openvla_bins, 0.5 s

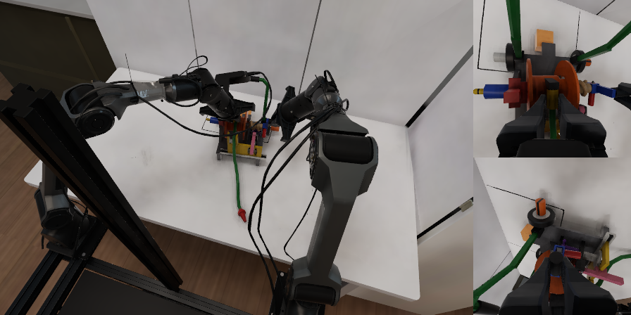R 119 -111 878, -38 19 91, -14 96 -26, 15. L -4 -123 886, 34 23 91, 94 -2 -34, 14. Camera 799, 0 -57 -82

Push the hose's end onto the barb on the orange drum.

127 129 128 127 128 128 0 128 127 128 128 128 128 0
